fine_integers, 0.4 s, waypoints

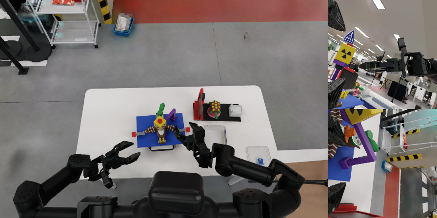R 457 -78 200, 85 29 -44, 28 -95 -8, 69. L 331 149 229, 40 -90 17, -28 -30 -91, 85. Camera 1 41 1280, 45 -2 -89, -3 -100 1
45664,-7788,20041,-24716,-2942,-15218,6938,33065,14851,22943,-7828,18476,-23876,8473

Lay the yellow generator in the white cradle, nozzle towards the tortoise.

43217,-3647,21236,-19757,-5160,-17686,7024,33065,14850,22942,-7825,18473,-23894,8438
